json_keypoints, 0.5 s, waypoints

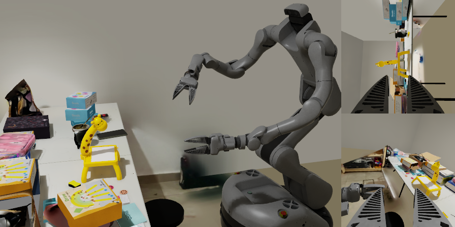R 626 -73 272, 58 70 -41, 81 -54 23, 82. L 670 98 85, 98 -21 0, 0 0 -100, 50. Base. Camera 1374 1655 881, -35 -87 -34, -93 37 0
{"right": {"points": [556.4, -157.8, 320.3, 585.0, -45.9, 259.7, 667.8, -100.8, 283.6]}, "left": {"points": [552.8, 122.9, 85.3, 670.0, 97.4, 50.3, 670.1, 97.6, 120.4]}, "base": [0.0, 0.0, 0.000]}

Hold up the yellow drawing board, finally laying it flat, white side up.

{"right": {"points": [556.3, -157.8, 320.3, 585.2, -46.1, 259.7, 667.7, -100.8, 283.7]}, "left": {"points": [552.8, 123.0, 85.4, 670.0, 97.5, 50.3, 670.1, 97.7, 120.4]}, "base": [24.8, -0.5, -0.002]}
